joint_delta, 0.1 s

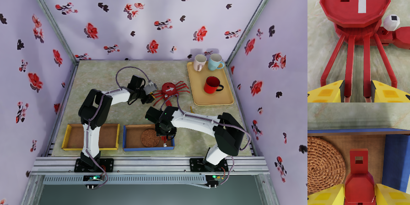R joints 59 92 63 -59 5 58, 154 -68 72, 9 -1 -100, 3 -100 1, 33. L joints -29 119 73 -4 26 29, 412 -4 44, 31 -67 -67, -92 -40 -3, 28. Camera -174 2 949, 51 -1 -86, -1 -100 1

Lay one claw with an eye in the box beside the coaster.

R492518471552501488493 L500509500491466467489
